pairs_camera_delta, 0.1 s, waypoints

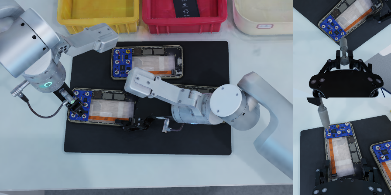R -41 20 883, -77 0 64, 23 -93 28, 63. L -144 9 798, 9 31 95, 68 67 -29, 15. Camera 861, -8 -32 -94

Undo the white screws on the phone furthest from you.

R: position x=+1 y=+1 z=+0 rotation rx=-0.3 ry=+0.4 rz=+0.0 grip=-1 | L: position x=-2 y=-3 z=-14 rotation rx=-0.3 ry=-1.2 rz=-1.9 grip=-15
